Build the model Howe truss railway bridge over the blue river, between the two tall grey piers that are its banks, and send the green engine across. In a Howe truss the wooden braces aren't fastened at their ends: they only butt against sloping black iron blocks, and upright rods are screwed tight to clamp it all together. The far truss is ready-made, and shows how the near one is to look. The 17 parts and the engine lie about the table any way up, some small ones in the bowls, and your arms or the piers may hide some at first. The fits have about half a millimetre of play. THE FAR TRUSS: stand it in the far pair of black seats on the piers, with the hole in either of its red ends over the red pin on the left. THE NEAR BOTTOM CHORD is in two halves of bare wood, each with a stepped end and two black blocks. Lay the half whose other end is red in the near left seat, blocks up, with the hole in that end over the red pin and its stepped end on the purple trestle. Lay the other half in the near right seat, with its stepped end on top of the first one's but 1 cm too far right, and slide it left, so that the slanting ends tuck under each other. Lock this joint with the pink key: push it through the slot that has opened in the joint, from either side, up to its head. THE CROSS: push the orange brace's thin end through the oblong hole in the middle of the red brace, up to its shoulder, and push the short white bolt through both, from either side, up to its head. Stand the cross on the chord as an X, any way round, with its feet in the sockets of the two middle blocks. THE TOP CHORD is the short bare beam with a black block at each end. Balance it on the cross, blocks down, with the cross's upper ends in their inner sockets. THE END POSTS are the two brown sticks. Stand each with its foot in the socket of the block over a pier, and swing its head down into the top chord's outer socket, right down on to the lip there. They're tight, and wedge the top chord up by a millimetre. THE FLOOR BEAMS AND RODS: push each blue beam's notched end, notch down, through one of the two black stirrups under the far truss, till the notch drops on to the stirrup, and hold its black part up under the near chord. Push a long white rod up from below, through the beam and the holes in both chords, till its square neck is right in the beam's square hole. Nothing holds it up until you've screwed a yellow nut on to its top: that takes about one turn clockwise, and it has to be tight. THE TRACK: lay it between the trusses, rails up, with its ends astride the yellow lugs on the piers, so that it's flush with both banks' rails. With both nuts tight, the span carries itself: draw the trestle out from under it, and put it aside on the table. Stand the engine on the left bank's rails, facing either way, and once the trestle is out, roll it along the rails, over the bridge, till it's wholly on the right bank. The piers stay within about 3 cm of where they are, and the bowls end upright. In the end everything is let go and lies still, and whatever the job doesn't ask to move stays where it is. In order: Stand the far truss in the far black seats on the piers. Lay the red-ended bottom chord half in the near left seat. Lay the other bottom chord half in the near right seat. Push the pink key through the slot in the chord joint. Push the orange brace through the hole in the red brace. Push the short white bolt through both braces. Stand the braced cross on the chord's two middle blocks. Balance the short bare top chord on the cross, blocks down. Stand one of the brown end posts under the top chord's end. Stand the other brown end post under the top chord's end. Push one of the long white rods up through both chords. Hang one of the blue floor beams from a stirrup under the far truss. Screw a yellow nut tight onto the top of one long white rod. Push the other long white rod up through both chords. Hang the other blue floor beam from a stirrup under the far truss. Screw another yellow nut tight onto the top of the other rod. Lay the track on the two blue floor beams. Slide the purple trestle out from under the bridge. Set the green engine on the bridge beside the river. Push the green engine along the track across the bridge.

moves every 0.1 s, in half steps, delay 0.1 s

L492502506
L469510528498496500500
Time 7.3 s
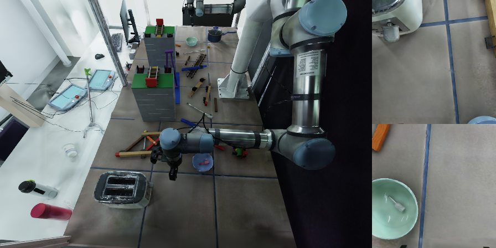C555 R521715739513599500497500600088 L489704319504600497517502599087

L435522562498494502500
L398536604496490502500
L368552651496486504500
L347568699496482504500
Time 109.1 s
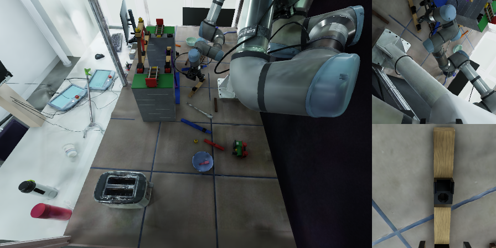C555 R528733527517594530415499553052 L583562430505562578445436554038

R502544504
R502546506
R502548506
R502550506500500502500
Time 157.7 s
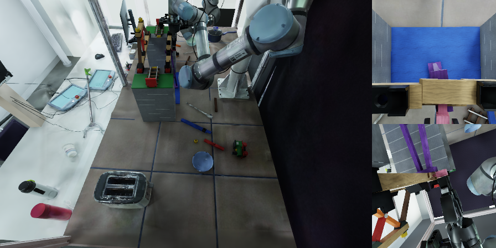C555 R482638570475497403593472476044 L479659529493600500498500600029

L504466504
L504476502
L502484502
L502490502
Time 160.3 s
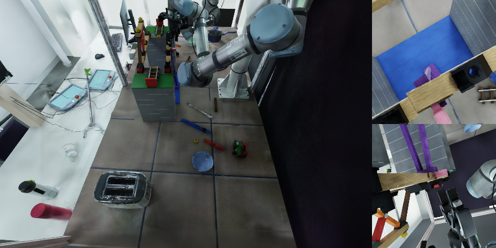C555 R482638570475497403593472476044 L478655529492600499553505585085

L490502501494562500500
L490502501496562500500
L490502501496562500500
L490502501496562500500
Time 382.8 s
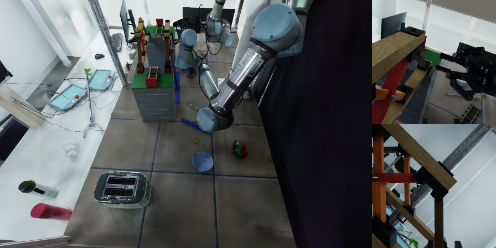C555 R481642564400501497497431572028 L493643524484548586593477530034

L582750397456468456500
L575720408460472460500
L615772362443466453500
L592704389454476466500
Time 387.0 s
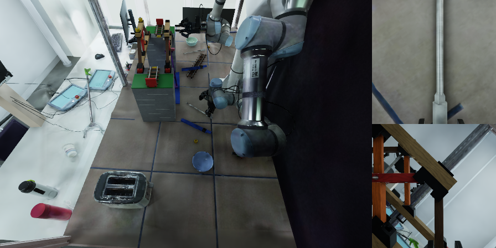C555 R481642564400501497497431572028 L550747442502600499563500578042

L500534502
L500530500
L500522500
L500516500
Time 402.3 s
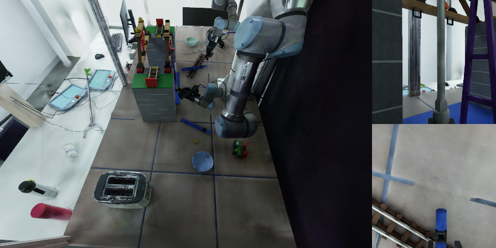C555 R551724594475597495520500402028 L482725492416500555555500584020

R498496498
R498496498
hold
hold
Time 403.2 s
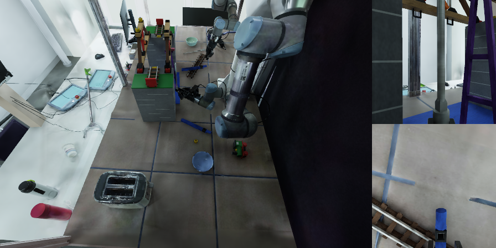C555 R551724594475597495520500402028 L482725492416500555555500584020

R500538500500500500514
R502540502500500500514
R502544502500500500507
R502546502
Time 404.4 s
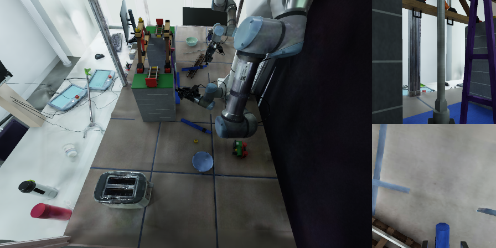C555 R551738594475597495520500402042 L482725492416500555555500584020

R494544500
R492544498
R492536498
R492532498
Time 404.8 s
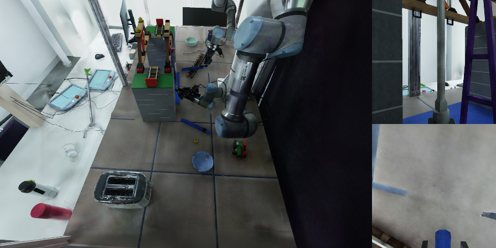C555 R550743594475597495520500402042 L482725492416500555555500584020

R492530500
R494522500
R496516502
R498510502
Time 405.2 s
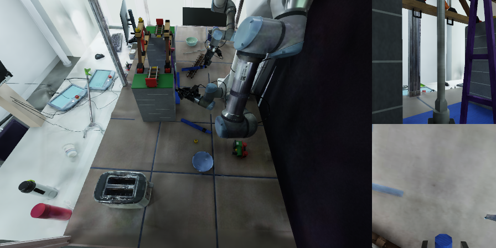C555 R549746594475597495520500402042 L482725492416500555555500584020

R500506502
R500504502
hold
R500502500500500500460
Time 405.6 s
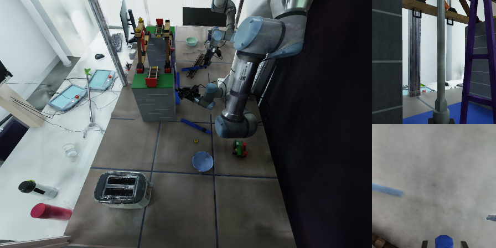C555 R549747594475597495520500402042 L482725492416500555555500584020

R500502500500500500460
R500502500500500500460
hold
R500500500500500500467
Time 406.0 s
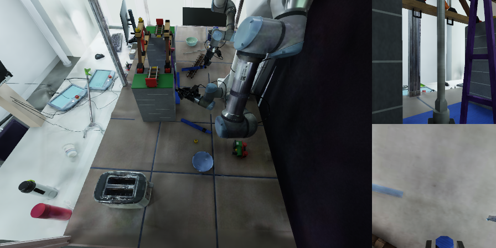C555 R549747594475597495520500402021 L482725492416500555555500584020

R500500500500500500479
R500500500500500500479
R500500500500500500479
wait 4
R500488500
R500476500
R500474500
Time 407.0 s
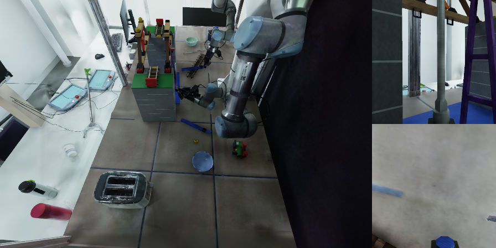C555 R549747594475597495520500402020 L482725492416500555555500584020

R500466500
R500462500
R500456502
R500452502
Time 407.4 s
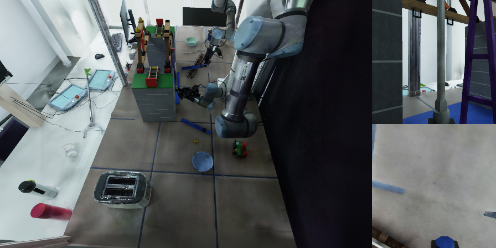C555 R549743594475597495520500402020 L482725492416500555555500584020

R500458502
R500456502
R500456500
R500454500
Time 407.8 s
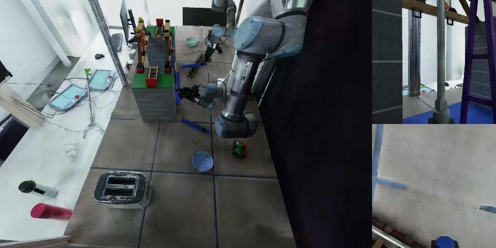C555 R549737594475597495520500402020 L482725492416500555555500584020

R500456500
R500466500
R500478502
R500486502
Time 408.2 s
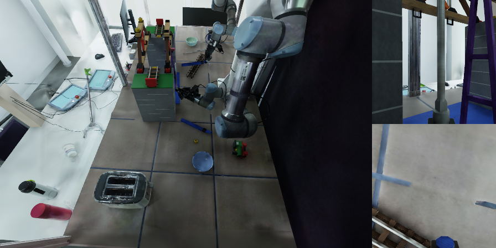C555 R549733594475597495520500402020 L482725492416500555555500584020

R500492502
R500496502
hold
hold
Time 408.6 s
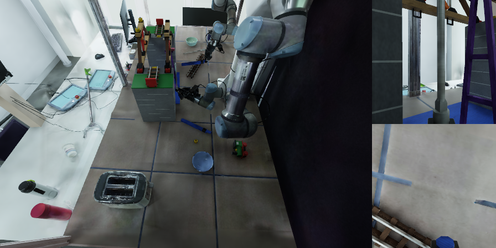C555 R549732594475597495520500402020 L482725492416500555555500584020

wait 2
R497496490500496500490
R492484468498490496490
R484464435498480492490
R474436395495466488490
R464404362493454486490
R457370338489444485490
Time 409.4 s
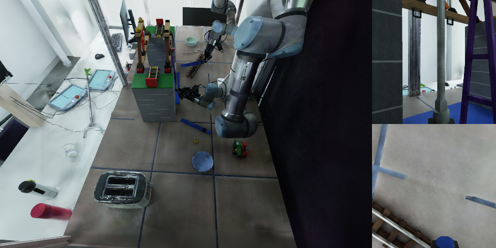C555 R547727586479597492530498405020 L482725492416500555555500584020

R452340324487436485490
R454316326483432487490
R465352368485446491490
R469344380486448493490
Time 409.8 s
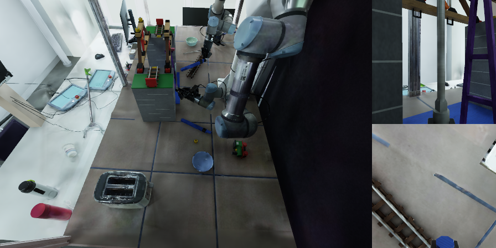C555 R542711568487598483550492414020 L482725492416500555555500584020

R476348395484450497490
R481354407486454497490
R486378427488462499490
R491414450490474499490
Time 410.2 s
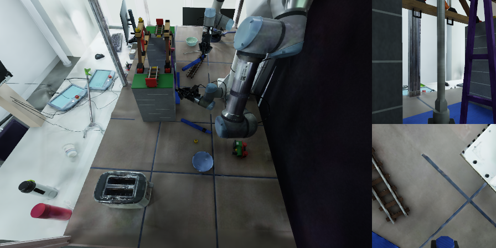C555 R539691553495597475568485429020 L482725492416500555555500584020

R494448470494484500490
R497472484496492500490
R498486492
R500494496
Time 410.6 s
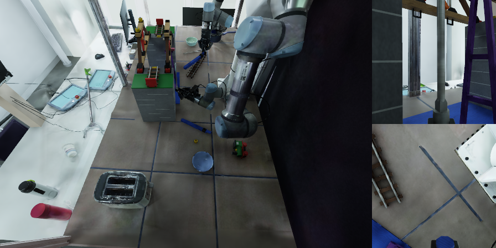C555 R538685550496596472573483433020 L482725492416500555555500584020

R500496496
hold
hold
R487502491502506500490
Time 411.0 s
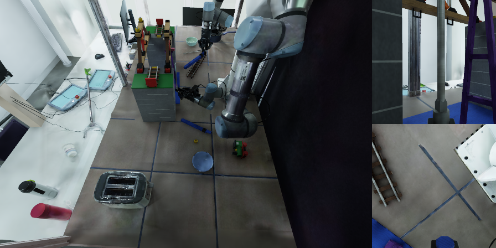C555 R538685550496596472573483434020 L482725492416500555555500584020

R454510466506520502490
R408514431510540503490
R356512392514564507490
R314494360519584511490
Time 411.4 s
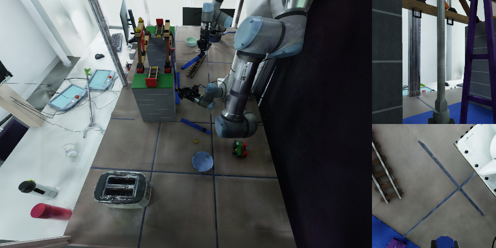C555 R531686544493596475566485426020 L482725492416500555555500584020

R289468337519598515490
R333466371515580513490
R335440371513582515490
R347422380511578515490
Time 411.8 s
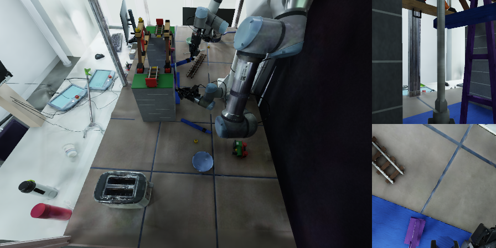C555 R511684528482597485539493408020 L482725492416500555555500584020

R358412390509574518490
R385418412507562516490
R423440442505542512490
R454462466502526506490
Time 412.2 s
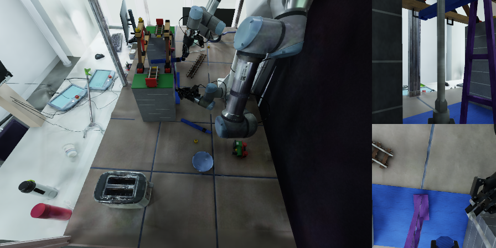C555 R493673514472596497508499400020 L482725492416500555555500584020

R477482483502514504490
R488492493502508502490
R494498498
hold
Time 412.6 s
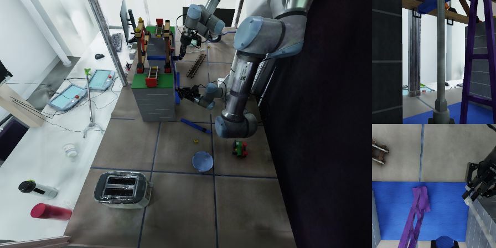C555 R490671512470595499503500400020 L482725492416500555555500584020

hold
hold
hold
hold
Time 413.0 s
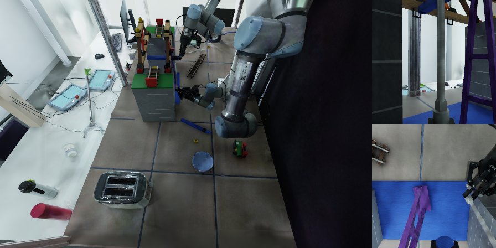C555 R490671512470595500502500400020 L482725492416500555555500584020

hold
R502502498
R500502496498500502490
R500502496
R500502498
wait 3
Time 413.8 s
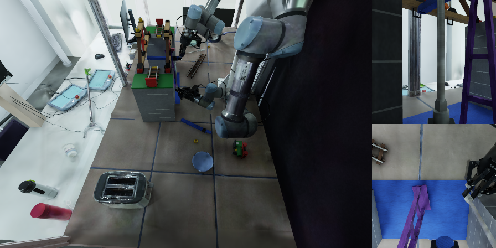C555 R490671512469595499502500400020 L482725492416500555555500584020

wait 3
R496500498
R492500498
R488500497
R486500499
R484496499
R484494499
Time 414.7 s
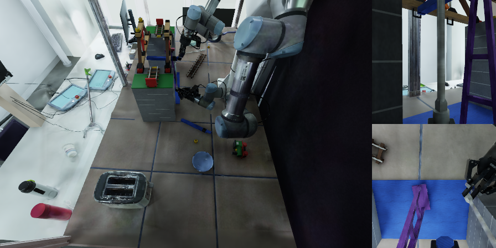C555 R489671512469595499502500400020 L482725492416500555555500584020

R484494499
R486494499
R488494499
R488494499
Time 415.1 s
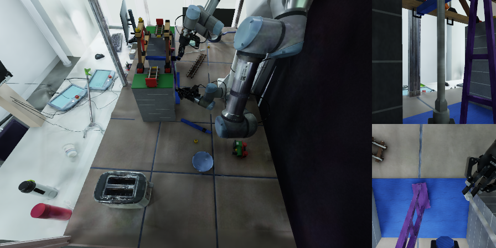C555 R487671512469595499502500400020 L482725492416500555555500584020

R488496499
R488496499
R490496499
R490496499
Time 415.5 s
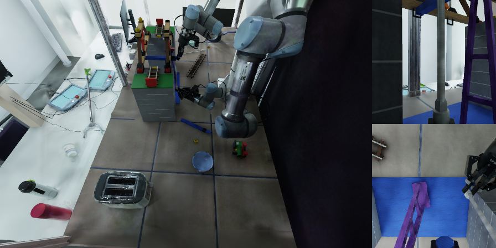C555 R486671511469595499502500400020 L482725492416500555555500584020

R490496499
R490496501
R490496501
R488496501
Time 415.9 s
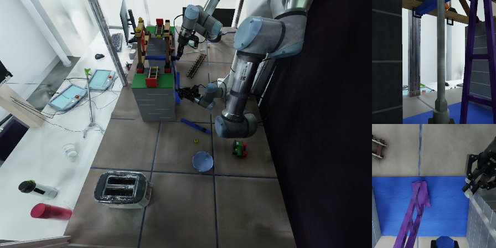C555 R486671511469595499502500400020 L482725492416500555555500584020

R488496499
R488496499
R492498498
R494498498
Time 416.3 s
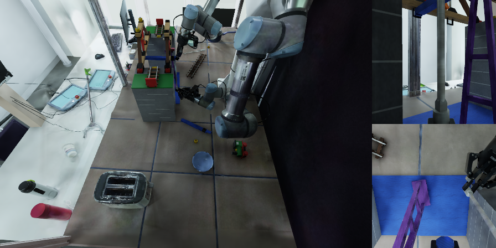C555 R485671511469595499502500400020 L482725492416500555555500584020

R496498500
R496498500
R496498500
hold
R494498498
R492500498
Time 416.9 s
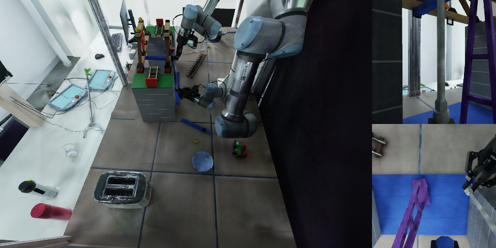C555 R484670511469595499502500400020 L482725492416500555555500584020

R490500499
R488502499
R488502499
R490502501
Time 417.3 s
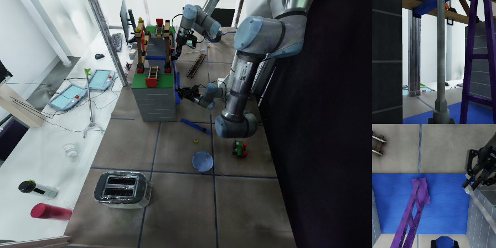C555 R483670511469595499502500400020 L482725492416500555555500584020

R490502501
R492502500
R492502500
R494502500
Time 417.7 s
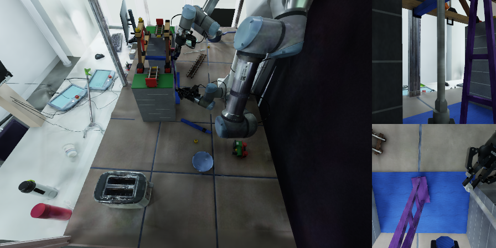C555 R481671511469595499502500400020 L482725492416500555555500584020

R494502500
R494500500
R494500500
R494500500
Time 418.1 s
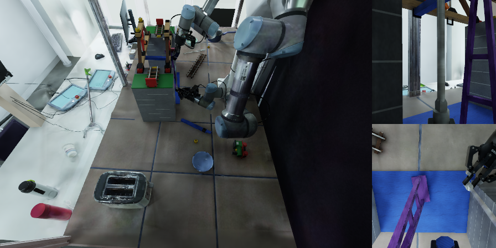C555 R480671511469595499502500400020 L482725492416500555555500584020

R494500498
R496500500
R498500500498500498490
hold
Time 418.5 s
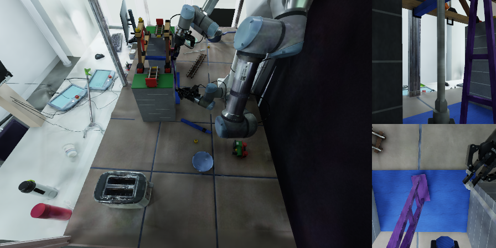C555 R479671511469595499502500400020 L482725492416500555555500584020

R500500502498498496490
hold
R500500502
R502502504500498496490
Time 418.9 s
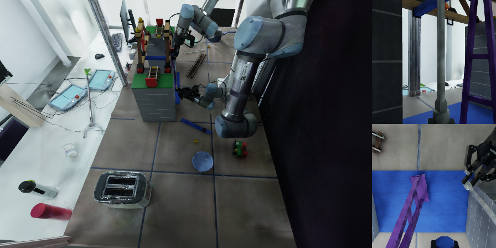C555 R479670511470595498502498400020 L482725492416500555555500584020

R502500502
R502500502
R500500502500500496490
hold
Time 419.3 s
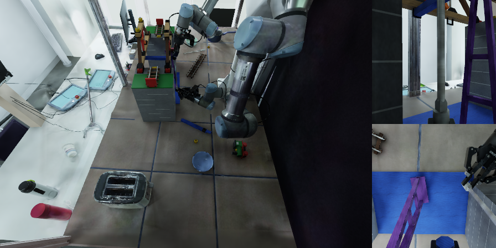C555 R480670511472596497503498400020 L482725492416500555555500584020

hold
hold
hold
hold
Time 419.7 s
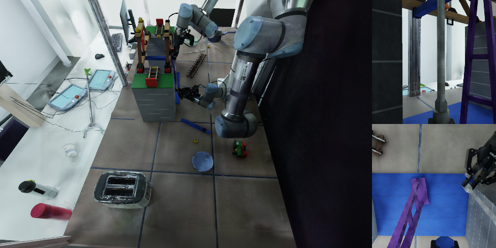C555 R480670512473596497503498400020 L482725492416500555555500584020

hold
L499516512500496500490
L496546530500488500490
L496562540500482502490
L498556538500484502490
L500540528500488500490
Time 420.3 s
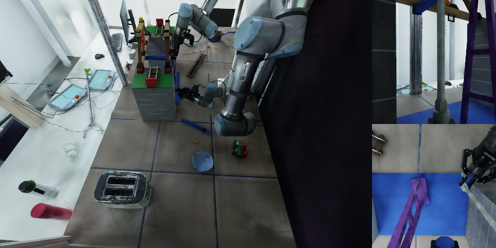C555 R479670512473596498503498400020 L482730495414499551551500586020

L501524516500494500490
L502512508
L502508504
L502504502
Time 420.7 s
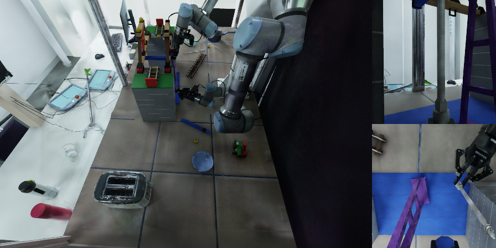C555 R479670512473596497502498400020 L482732497413499548548501587020

L502502502
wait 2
L487506519
L453518561
L418526603
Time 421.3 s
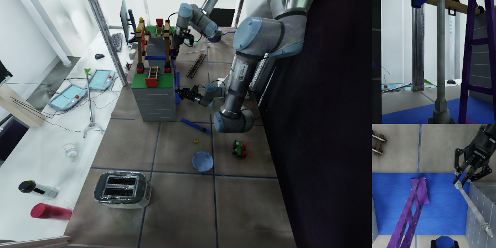C555 R479670512473596497502498400020 L481734498413499549549500587020

L406524613
L423516590
L445508561
L468502532
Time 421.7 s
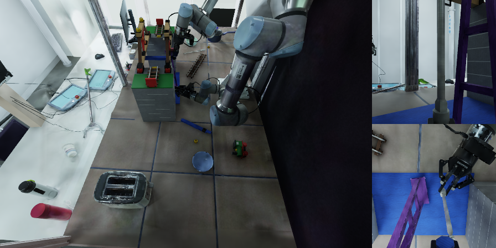C555 R479670512473596497502498400020 L472737511413499549549500587020

L483500515
L490498505
L494498502
L494498500
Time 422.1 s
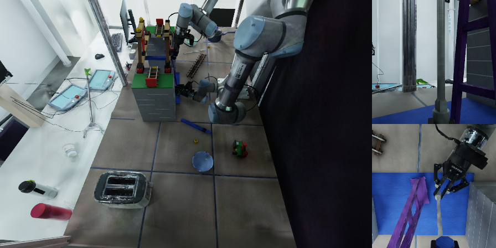C555 R479670512473596497503498400020 L470737512413499549549500587020

L496498498
hold
hold
hold
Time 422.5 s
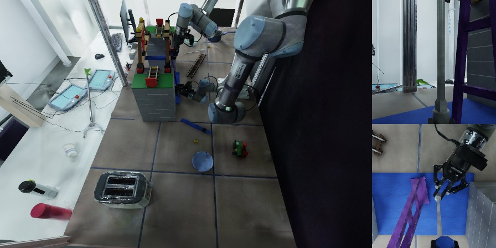C555 R479670512473596497503498400020 L469736512413499549549500587020

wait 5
L504490500
L504480500
L504470500
L502464500
L502458500
L500456500
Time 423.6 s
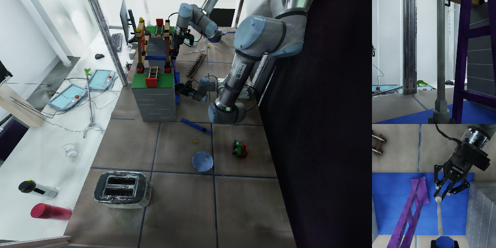C555 R479670512473596497503498400020 L470733512413499549549500587020

L498454498
L498452498
L498452498
L498452500
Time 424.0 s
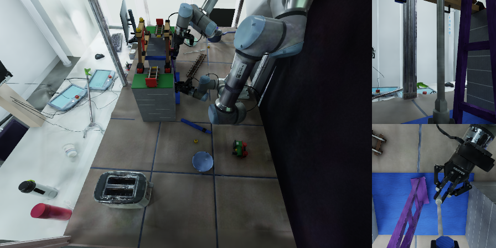C555 R479670512473596497503498400020 L470727512413499549549500587020

L498452500
L498452500
L498458500
L498458500
